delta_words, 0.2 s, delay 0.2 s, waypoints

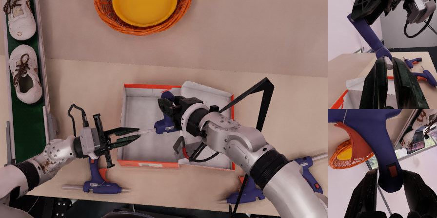R 8 722 261, -54 60 59, -84 -46 -30, 28. L -62 773 204, 97 -15 21, 23 14 -96, 6. Camera 1002, 0 95 32, 100 0 0

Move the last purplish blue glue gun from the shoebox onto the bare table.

R left 2 near 1 tipnear 1 close 28 L right 3 down 2 away 2 tipaway 0 close 6
